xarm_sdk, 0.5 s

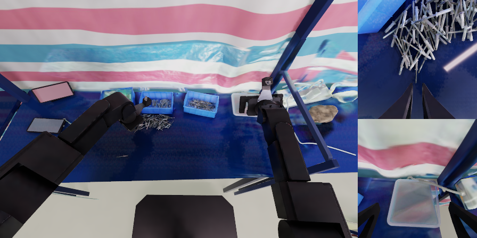R 610 -271 111, 84 -8 -53, -1 -99 12, 99. L 514 215 35, 1 -2 -100, -67 -74 0, 13. Base. Camera 216 24 623, 50 1 -87, 1 -100 -1
right.set_servo_cartesian([609.7, -271.5, 111.1, 166.9, -56.7, 10.3])
right.set_gripper_position(844)
left.set_servo_cartesian([514.5, 215.1, 35.1, 179.8, -1.3, -42.3])
left.set_gripper_position(113)
base.move(0.0, 0.0, 0.0)

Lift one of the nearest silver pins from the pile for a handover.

right.set_servo_cartesian([609.6, -271.5, 111.0, 166.9, -56.6, 10.3])
right.set_gripper_position(849)
left.set_servo_cartesian([512.6, 217.4, 19.2, 179.7, -0.3, -42.8])
left.set_gripper_position(109)
base.move(-0.3, 0.0, 0.0)
